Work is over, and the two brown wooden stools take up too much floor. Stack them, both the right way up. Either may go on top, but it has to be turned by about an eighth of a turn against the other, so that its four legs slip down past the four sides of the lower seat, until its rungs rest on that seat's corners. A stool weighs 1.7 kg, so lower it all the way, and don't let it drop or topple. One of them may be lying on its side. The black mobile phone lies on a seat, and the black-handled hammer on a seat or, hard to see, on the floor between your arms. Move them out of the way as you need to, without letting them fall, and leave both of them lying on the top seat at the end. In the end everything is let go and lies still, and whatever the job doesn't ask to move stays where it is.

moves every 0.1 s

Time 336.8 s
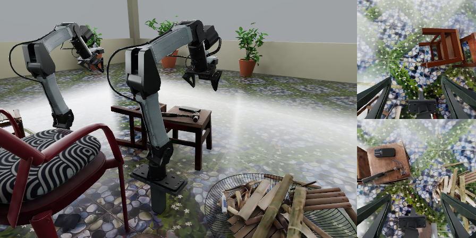C522 R527554470528587540583499444098 L383552561525586544586501449098

L502502502500498501490
L503505505501496503490
L513512507500494505494
L521519509500493507500
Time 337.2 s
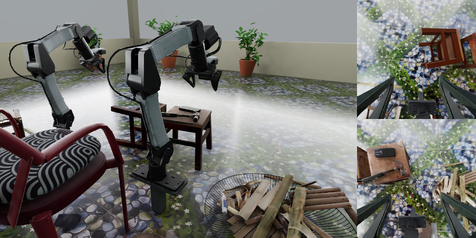C522 R527554470528587540583499444098 L387553561523587544586503449089

L536528511499492507500
L545535512500492507500
L556540511502491505500
L562542510503491504500
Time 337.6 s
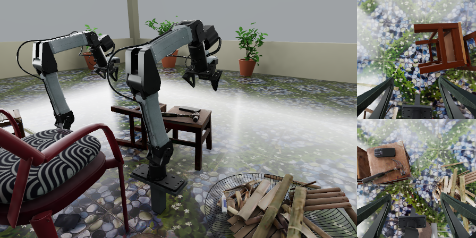C522 R527554470528587540583499444098 L404565561516590541585509448089

L565541509506490501500
L567539510507490498500
L567539508509490495500
L568537508511490493500
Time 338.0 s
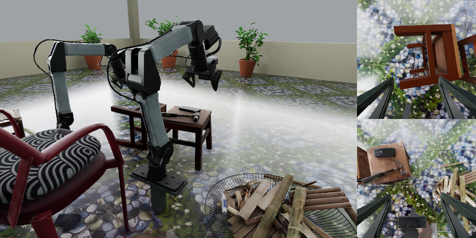C522 R527554470528587540583499444098 L427580559514589544586511450089

L569538505512490491500
L569537505513490490500
L565536503513490490500
L560534502513491490500
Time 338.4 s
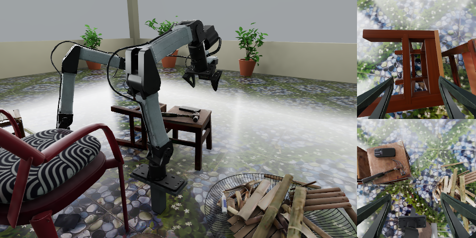C522 R527554470528587540583499444098 L449594557518583552588509454089

L548529501511492492500
L538525501509493494500
L524517502507495496500
L516510502505496498500
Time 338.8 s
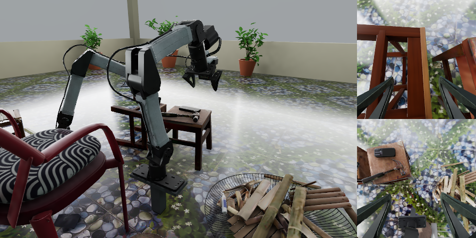C522 R527554470528587540583499444098 L461604554520580557590508457089

L509501504504497499500
L505498505504497499500
L503497505503498500500
L502497505503498500500
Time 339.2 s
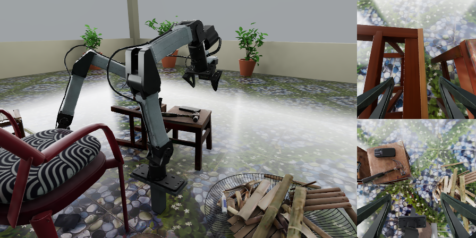C522 R527554470528587540583499444098 L462605554521579558590507458089

L501498504503498501500
L501498504503498501500
L501499504
L500500502
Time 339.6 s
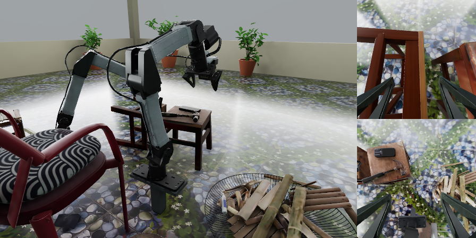C522 R527554470528587540583499444098 L462604555520578560591508459089

hold
hold
hold
hold
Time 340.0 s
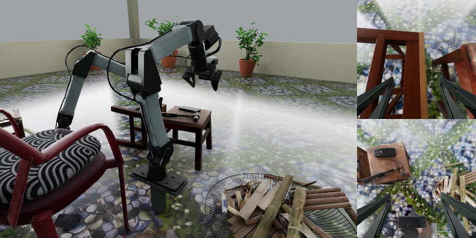C522 R527554470528587540583499444098 L462604555519577561591509459089

L502503502500501499500
L504505504
L506512509
L506518513500502499500
L507521515
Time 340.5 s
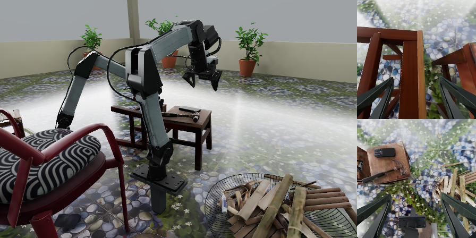C522 R527554470528587540583499444098 L464608557520577561591509459089

L505521517
L505522516
L505522515
L503521511498502500500
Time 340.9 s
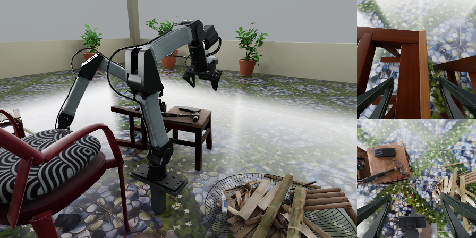C522 R527554470528587540583499444098 L465613562519576562591509460089

L501518509498502501500
L501511505498502500500
L501505503498502499500
L502503502498502499500
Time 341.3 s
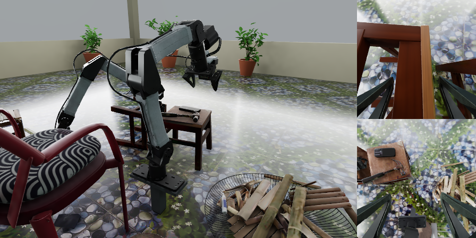C522 R527554470528587540583499444098 L465616563518577562591510460089

L501503502498502499500
L501503502498502499500
L501502502498502499500
L501502501
L500502500
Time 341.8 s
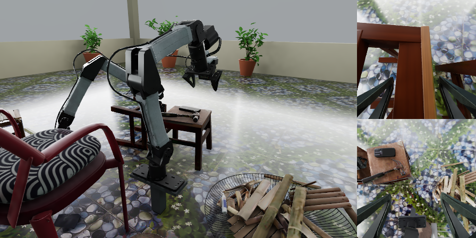C522 R527554470528587540583499444098 L465616564520577560591509459089

L500502499
hold
L499502499
L498502500
L498502500
L498502500
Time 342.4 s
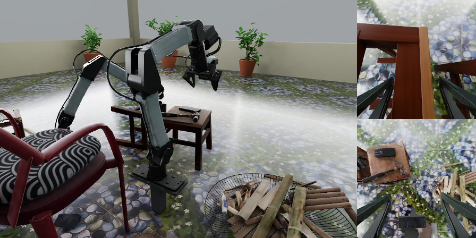C522 R528554470528587540583499444098 L466616564521577560590508458089

L498502499500500501460
L498502499500500501460
L498502499500500501460
L497503499500501503460
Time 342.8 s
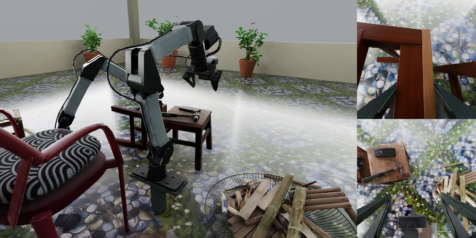C522 R528554470528587540583499444098 L466616564521577560591506460048

L497504498500502503460
L497504498500502503460
L497504498500502503460
L495501497500502505490
L492498496499502506490
L491488496499502507490
L490479495499502507490
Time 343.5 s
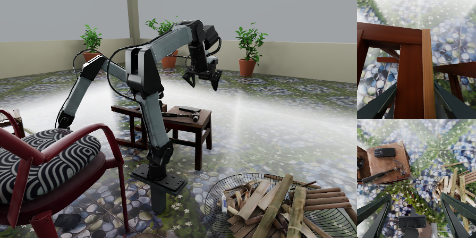C522 R528554470528587540583499444098 L466616564521577560591506460048

L492467496499502506490
L494456497501502505490
L496451501503501503490
L500445506507500500490
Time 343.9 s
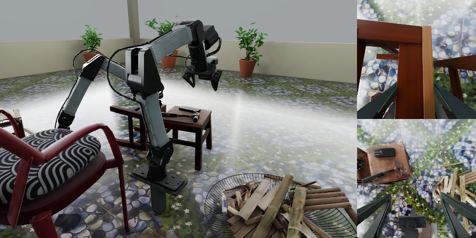C522 R528554470528587540583499444098 L464616561518583552590507458048

L502446509509500499490
L504446512511499497490
L505446514513499496490
L506446515514499496490
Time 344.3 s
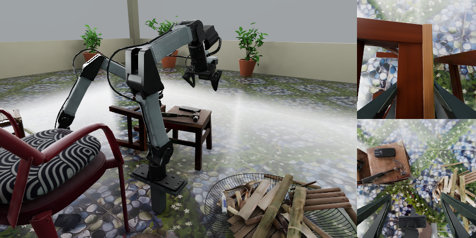C522 R528554470528587540583499444098 L464616560517585550590507457048

L506446516514499496490
L506446516514499496490
L506447516514498495490
L509447518514498493490
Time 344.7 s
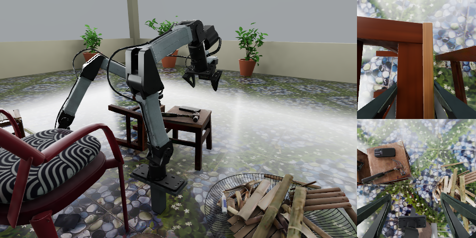C522 R528554470528587540583499444098 L462615559514586548589511455048

L511449519515497491490
L511451520515496490490
L508457518514496491490
L504464516512495493490
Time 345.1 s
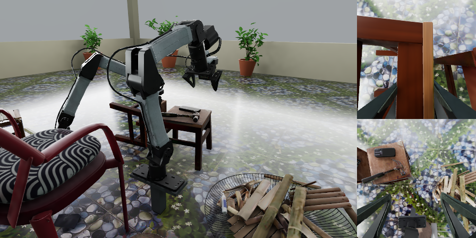C522 R528554470528587540583499444098 L465608560519583552589508455048

L501475515510496496490
L499487513508496498490
L499497509505497500490
L499503505502498501490
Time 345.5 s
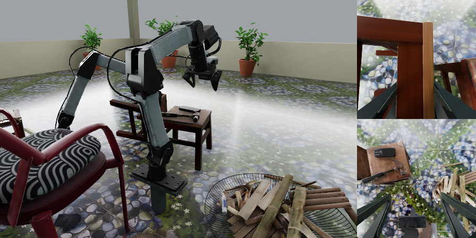C522 R528554470528587540583499444098 L465602563520579559590508458048

L499505502
L499505502
L500505502
L500505501
L500505501
L500505501
L499505502
L500504501
L500504501
L500504501
L499504502
L497506499495499501490
L495508495490499502490
L496503498482498499490
L497498500474497497490
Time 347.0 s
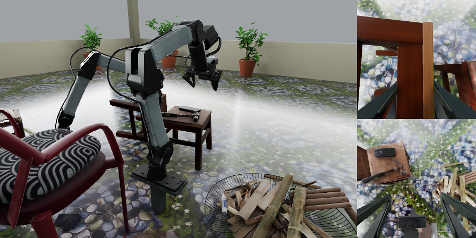C522 R528554470528587540583499444098 L465601564519581555592505460048

L503487510472496489490
L509479516473496483490
L512472520479497475490
L514469522483498470490
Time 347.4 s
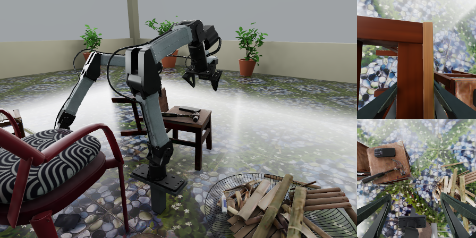C522 R528554470528587540583499444098 L465593577527585546594487469048

L512470519484500467490
L512463517485503463490
L513453516487506458490
L514442515490508454490
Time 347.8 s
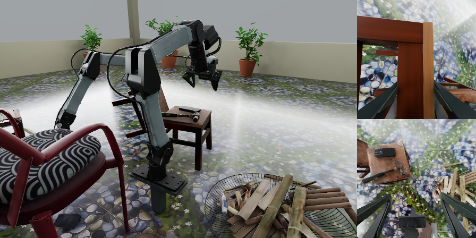C522 R528554470528587540583499444098 L460593590536583542593469480048

L511431512492511450490
L510417510495514446490
L504415507497516444490
L500416506499518444490
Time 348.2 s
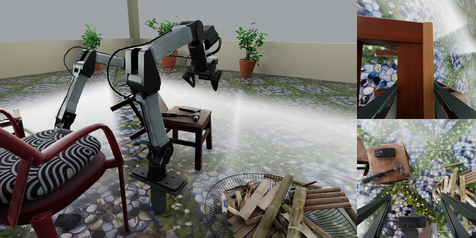C522 R528554470528587540583499444098 L448593601550576541586450489048

L499432499498518448490
L500450492496519453490
L503466484495520459490
L504480478493521463490
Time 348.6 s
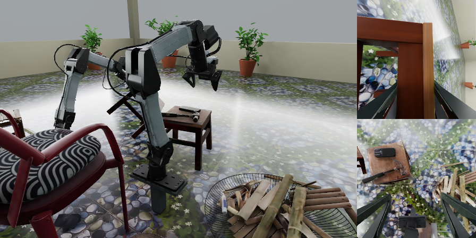C522 R528554470528587540583499444098 L435591608561566544575434494048

L503491475492522465490
L500501473490522467490
L496507472489522466490
L493513470488523466490
